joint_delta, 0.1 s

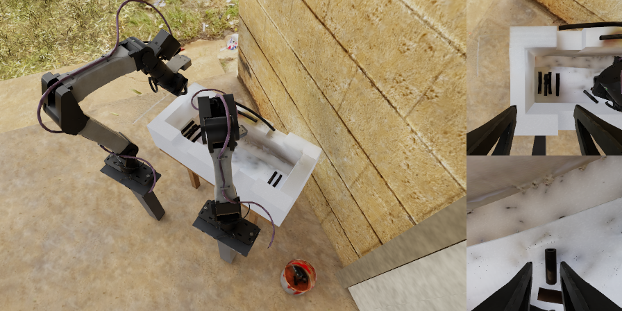R joints 38 112 52 -21 16 61, 287 -46 423, 28 -13 -95, -41 -91 0, 29. L joints -12 71 68 -61 -3 -6, 280 158 669, 42 -4 -91, -10 -100 0, 60. Camera -252 -374 1401, 45 26 -85, 50 -87 0

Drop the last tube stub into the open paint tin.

R502520483525499502501
